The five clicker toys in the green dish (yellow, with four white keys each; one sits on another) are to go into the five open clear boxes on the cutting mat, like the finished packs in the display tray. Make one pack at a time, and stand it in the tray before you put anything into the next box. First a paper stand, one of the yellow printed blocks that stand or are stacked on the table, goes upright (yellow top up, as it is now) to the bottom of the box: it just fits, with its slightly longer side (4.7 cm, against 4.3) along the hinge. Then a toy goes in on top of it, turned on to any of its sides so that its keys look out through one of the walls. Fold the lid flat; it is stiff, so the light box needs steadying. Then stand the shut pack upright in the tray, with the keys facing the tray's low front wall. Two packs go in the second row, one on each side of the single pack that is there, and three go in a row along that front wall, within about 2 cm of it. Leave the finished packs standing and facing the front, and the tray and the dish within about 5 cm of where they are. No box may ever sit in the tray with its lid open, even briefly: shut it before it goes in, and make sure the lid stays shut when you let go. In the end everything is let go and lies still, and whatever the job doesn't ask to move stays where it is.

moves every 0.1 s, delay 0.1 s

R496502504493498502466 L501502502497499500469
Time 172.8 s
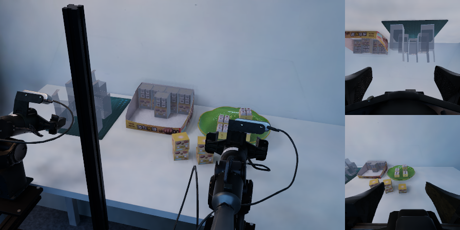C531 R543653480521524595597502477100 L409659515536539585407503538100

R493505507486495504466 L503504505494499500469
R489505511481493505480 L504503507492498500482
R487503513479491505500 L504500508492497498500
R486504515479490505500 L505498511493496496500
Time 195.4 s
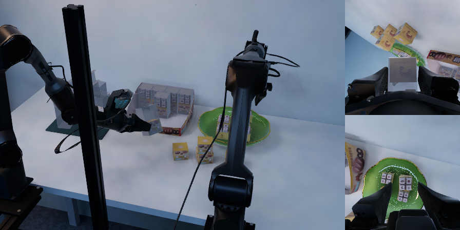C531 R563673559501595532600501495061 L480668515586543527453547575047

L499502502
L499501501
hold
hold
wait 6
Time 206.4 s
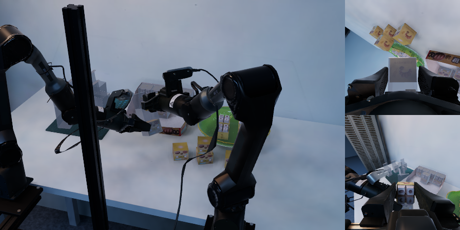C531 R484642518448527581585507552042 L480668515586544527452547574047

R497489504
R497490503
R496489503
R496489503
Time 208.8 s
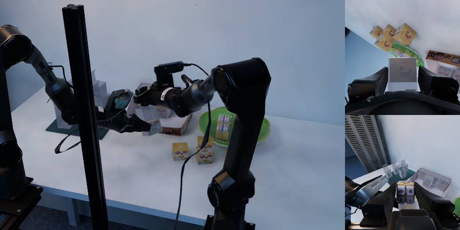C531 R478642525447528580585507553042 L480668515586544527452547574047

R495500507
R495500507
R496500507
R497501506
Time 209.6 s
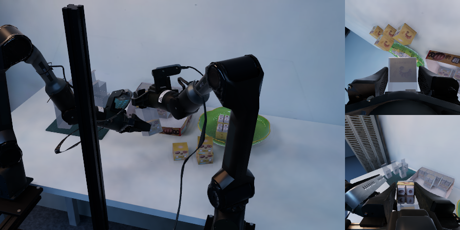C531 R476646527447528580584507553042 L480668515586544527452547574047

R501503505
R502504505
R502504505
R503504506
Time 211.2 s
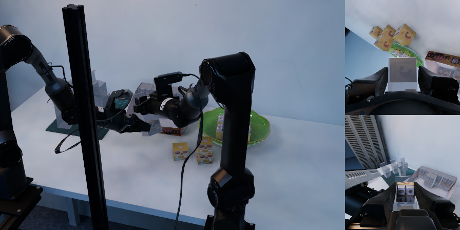C531 R477651529446525581584507554042 L480669515585544528452547574047

R503512499
R503514499
R503516499 L501498501
R503516498 L501498501
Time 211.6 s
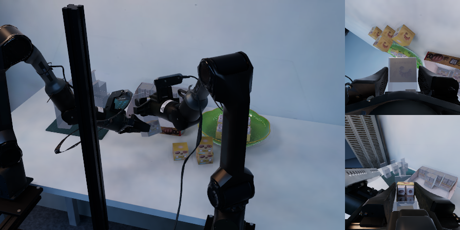C531 R477652529446523581584508554042 L479669516585545528451547573047

R503519498498500497490 L502497500
R504521497497500497490 L502496500
R504522497497500497490 L503495500
R500500500500500500490 L503494501
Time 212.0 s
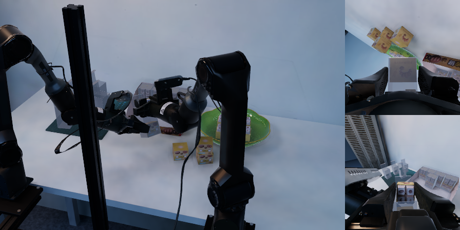C531 R477653529445521581584508554042 L479670516584546528450547573047

R500500500 L504493501502501498490
R501503500 L504493501502501497490
R501503500 L504493500502501497490
R501503500 L504493500502501497490
R501503500499500499514 L504493500
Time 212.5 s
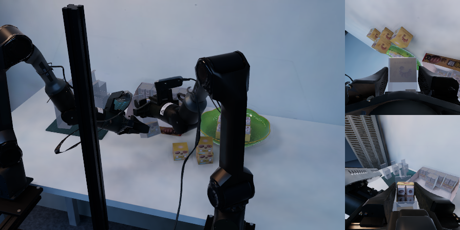C531 R477653529445520581583508554042 L479670516584546528450547573047

R501503500499500499512 L504494501
R501503500499500499507 L504494501
R500503500 L503495501
R500503500 L502495501
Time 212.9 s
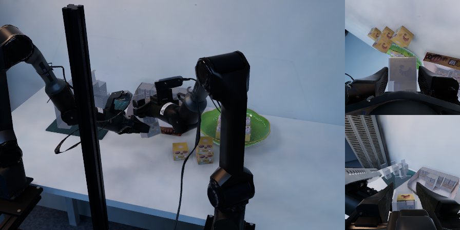C531 R477653529445520581584508554053 L479670516585545528451547573047

R500503500 L503495501
R503499496 L503495500
R506495492 L503495500
R508492489 L502496501
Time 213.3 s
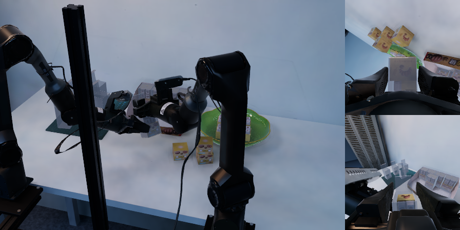C531 R477652529445521581584508554053 L479670516585545528451547574047

R509490487 L501497501
R512483483 L499503500504504503490
R516477478500501499500 L497508498508509505490
R515480480497503492493 L495512496512514507490
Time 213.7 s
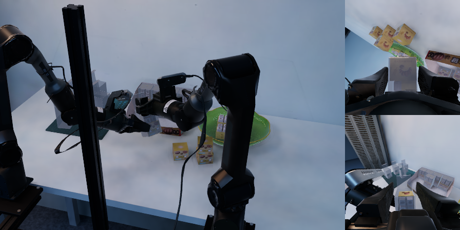C531 R480648524445521581584507555053 L479669515586544527453545576047

R513486483494505486493 L494515495513517507490
R510495488489504482486 L493517494513518507490
R507496491487502483486 L492518494513519507490
R505497493483499486486 L492519494513519506490
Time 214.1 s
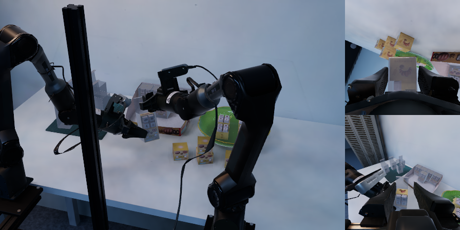C531 R484644519453536581586498551038 L478673514587546517467531589047

R503498493481496489486 L492518495512519505490
R500503495480494492486 L493517495512520504490
R498506497480492494486 L494516495511520503490
R493513501480492495488 L493517495511521502490
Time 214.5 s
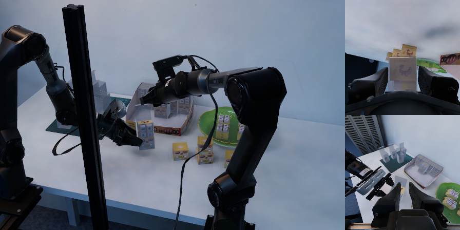C531 R485644517456558569584499555016 L475678512587548504487517598047

R491519504480492493491 L493517495510521502490
R490524507480493490494 L492519495510521501490
R490526509481495488500 L492522495509520500490
R490527509483497485500 L494526497507514500490
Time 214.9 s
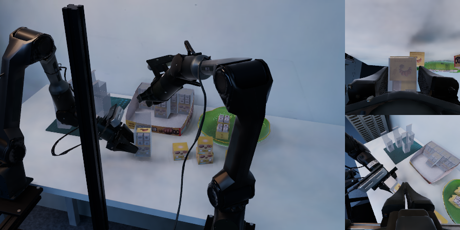C531 R482650518456576549578505562000 L473683510586549488510505599047

R490527509484498483500 L496530498504509500490
R490530509487499484500 L498521500502503501490
R492534509489500485500 L498512501
R495536507494500491500 L499505502
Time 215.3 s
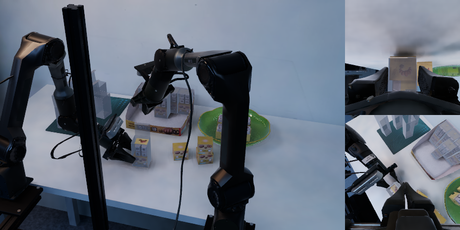C531 R479660521470590533577502563000 L472690509585549481522499598047

R498536505497500495500 L499503503
R497521497 L499503502
R496510490 L499503502
R495503484 L499503502
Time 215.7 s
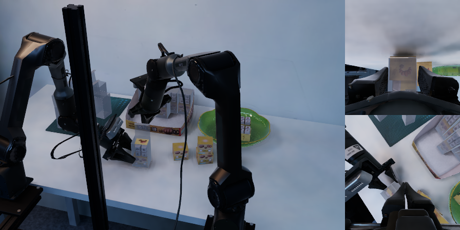C531 R478670521477593528577500564000 L472690509585549481522499598046

R494498482 L499503502
R494499481 L499503502
R495501481 L499503502
R495505482 L499503502
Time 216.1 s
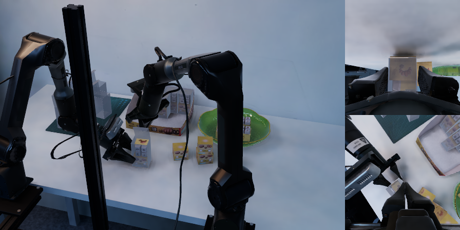C531 R477671516477593528577500564000 L472690509585549481522499598046

R495508483 L499503502
R496511485 L499502502
R496511487 L500501502
R497509491 L500500502
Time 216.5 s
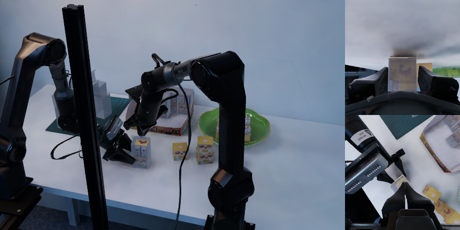C531 R476673511477593529577499563000 L472691509585549481522500598046

R498510493 L500500502
R498510495 L500500502
R498511495 L500500502
R499509496
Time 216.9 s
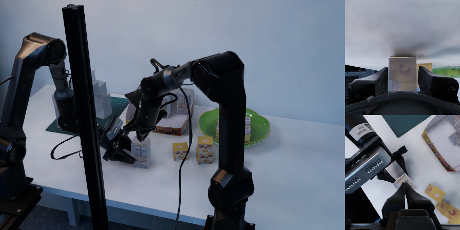C531 R475675509476592530577499563000 L472691509585549481521500598046

R499510497
R500512497
R500514497
R500514497
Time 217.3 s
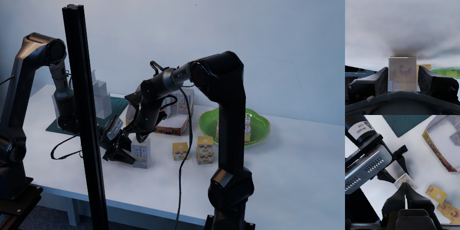C531 R475676509476592531577499563000 L472692509585550482521500598046

R500513496
R501513495
R501513495
R501512495
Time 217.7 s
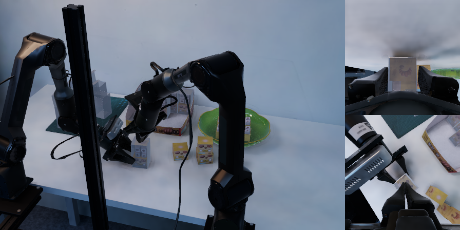C531 R475677509475592532577499563000 L471692509585550482520500598046

R501512495
R501512495
R501512495
R501512495
R501512495
R501512495 L500498500500501499526
R501512495 L500499500500501499526
R502511494497500499500 L500500499500501500517
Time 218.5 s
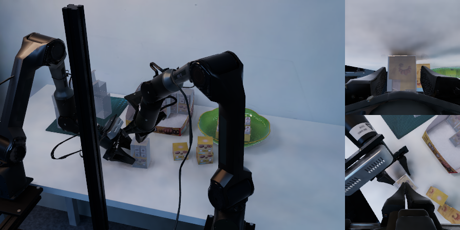C531 R474677510475591532577499563000 L472691510585549482520500598062

R503511495497500499500 L497505498
R503511495497500499500 L495507497499500503500
R503511495497500499500 L495507497499500503500
R503511494497500499500 L495507497499500503500
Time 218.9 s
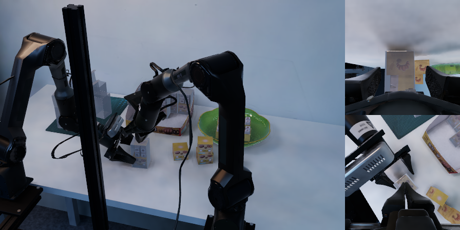C531 R474677510474591532577499563000 L473690510586547482521499598071

R503506495497500498500 L484501499499500503500
R503500495497500498500 L473496501499500504500
R503494496 L463491502499499504500
R503489497 L459490501498499504500
